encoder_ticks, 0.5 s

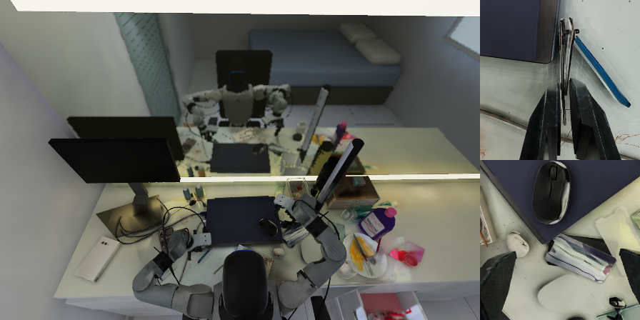R joints -111 -77 82 0 44 71 72, 295 -189 168, 14 21 -97, 82 -57 0, 82. L joints -37 87 -35 -27 -25 41 -66, 223 184 21, 3 -34 -94, -99 -14 2, 5. Camera -88 33 995, 65 -3 -76, -3 -100 2
783,1177,2982,2045,2548,2854,2870,82,1622,3037,1653,1741,1763,2519,1298,5

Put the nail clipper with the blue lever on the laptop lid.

783,1177,2982,2045,2548,2854,2870,82,1559,3072,1685,1728,1731,2549,1223,0
